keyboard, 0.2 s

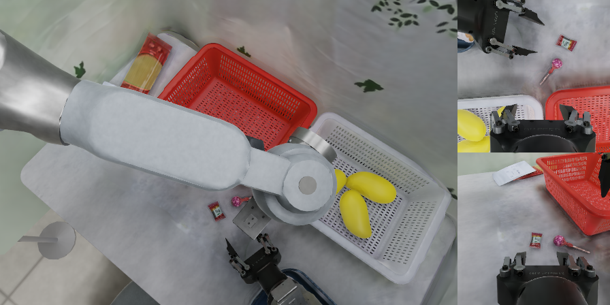R 25 704 31, -44 64 63, 82 0 58, 54. L 100 625 119, 10 99 13, -76 -1 65, 75. Camera 764, 1 95 31, 100 -1 0

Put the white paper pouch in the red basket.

R> a11 f4 w11 k1 q2 l1 L> a51 f9 w16 i4 j6
